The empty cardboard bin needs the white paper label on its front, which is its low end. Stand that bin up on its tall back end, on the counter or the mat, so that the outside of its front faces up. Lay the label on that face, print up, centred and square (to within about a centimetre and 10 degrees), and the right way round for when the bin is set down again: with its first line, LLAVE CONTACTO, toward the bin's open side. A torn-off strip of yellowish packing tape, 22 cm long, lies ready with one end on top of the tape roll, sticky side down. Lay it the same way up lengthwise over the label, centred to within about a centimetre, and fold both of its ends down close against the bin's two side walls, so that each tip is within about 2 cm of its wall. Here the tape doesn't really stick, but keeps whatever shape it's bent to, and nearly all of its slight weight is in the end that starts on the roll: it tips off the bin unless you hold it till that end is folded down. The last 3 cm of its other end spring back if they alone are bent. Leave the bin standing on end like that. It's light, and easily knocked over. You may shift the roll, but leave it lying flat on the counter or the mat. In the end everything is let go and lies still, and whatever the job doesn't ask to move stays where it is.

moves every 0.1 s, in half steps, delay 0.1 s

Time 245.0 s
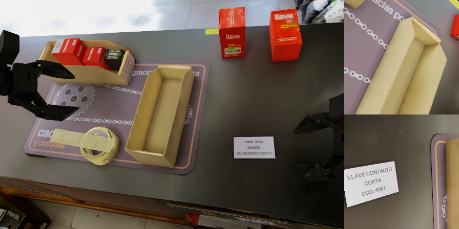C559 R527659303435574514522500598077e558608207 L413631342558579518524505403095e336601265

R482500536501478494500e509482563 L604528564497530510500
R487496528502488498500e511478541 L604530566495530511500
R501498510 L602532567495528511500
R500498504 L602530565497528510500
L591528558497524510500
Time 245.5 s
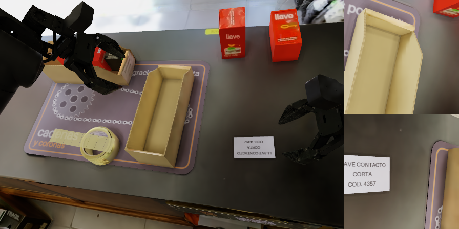C559 R523660309436577505508500600075e559605219 L439640358553585500496503400095e360596287

L581524553497520510500
Re512480503 L555514538497514506500
Re514478502 L533508524498508504500
R506500499 L510504515
L504500504
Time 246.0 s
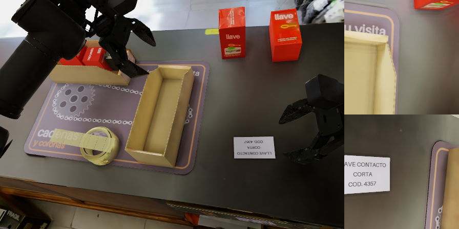C559 R524659309436577505508500600075e561603219 L454644367548587492483500402095e383588297

hold
hold
hold
hold
hold
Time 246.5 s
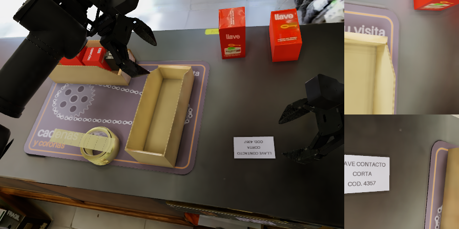C559 R523659309436577505508500600075e561603220 L454645367548587492482500402095e385588297

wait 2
R486516502 L508522501
R472530505 L516544502500498500500
R456544505 L526564499
R450550506 L532574494
R452548504 L535574492
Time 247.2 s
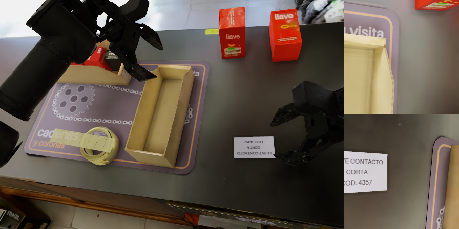C559 R519664310436577505508500600075e559605220 L457651368548587493483501401095e388589296

R458544503 L533570490
R470532503 L525556493
R478522503 L519544494
R486518504 L516534496
R486520502 L516528498
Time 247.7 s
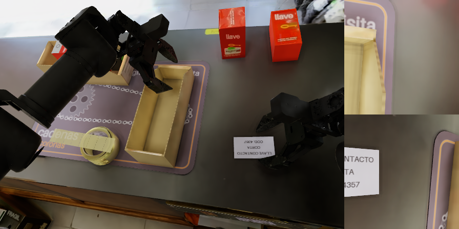C559 R511674311436577505508500600075e555610222 L465666367548587492483500401095e400591294

R492510501500500500491 L502506500500498500481
R498500500500500500491 L488486501500498500481
R504494500500500500484 L486482504500500500465
R504492500500500500488 L490488501500500500473e481494506
R504494500500500500484 L494488501500500500463
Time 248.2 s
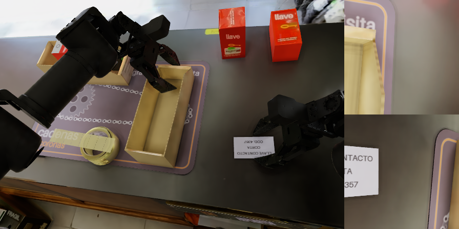C559 R510675311436577505508500600063e554611222 L465666366548587492484500401069e400591295

R502498498500500500488 L487492506500500502474
R500500498500500500491 L492494503500500500460
R498500498500500500492 L494496501500498500460
R498500498500500500492 L498498500500500500464
L498502498500500500480
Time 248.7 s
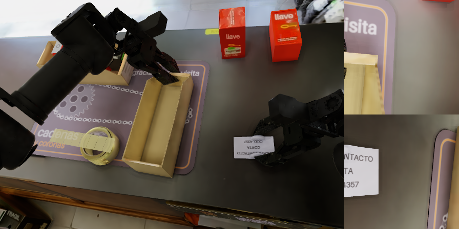C559 R510675311436577505508500600058e555611222 L464664367548588493484500401016e397590295

L498502500500500500489
L498502500500500500489
L498502500500498500489
hold
hold
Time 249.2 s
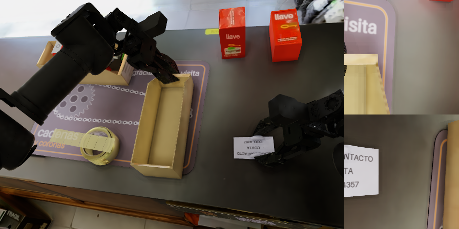C559 R510675311436577505508500600058e555611222 L464664367548588493484500401012e396590295

hold
hold
R500478500 L498482498504500500490
R500454500 L497460494510502499490
R500432502 L501432488518504496490
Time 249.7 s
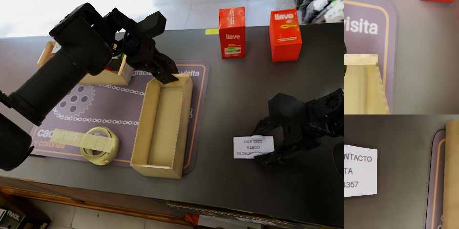C559 R510672311436577505508500600058e555610222 L463662367547588494485502401012e392591295

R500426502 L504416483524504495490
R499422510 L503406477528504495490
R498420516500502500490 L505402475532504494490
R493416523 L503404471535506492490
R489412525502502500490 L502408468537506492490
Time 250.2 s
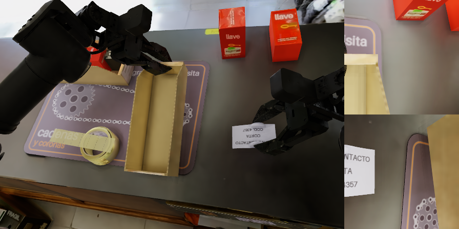C559 R509655312436577505510501600058e559605223 L463641363551585514483525405012e373594293

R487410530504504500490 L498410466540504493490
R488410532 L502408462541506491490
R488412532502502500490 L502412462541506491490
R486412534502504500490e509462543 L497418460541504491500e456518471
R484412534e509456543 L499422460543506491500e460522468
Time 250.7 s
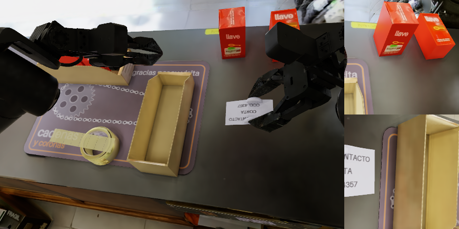C559 R507634319436577508514502599058e560601231 L462619356557571541483559421000e359595288

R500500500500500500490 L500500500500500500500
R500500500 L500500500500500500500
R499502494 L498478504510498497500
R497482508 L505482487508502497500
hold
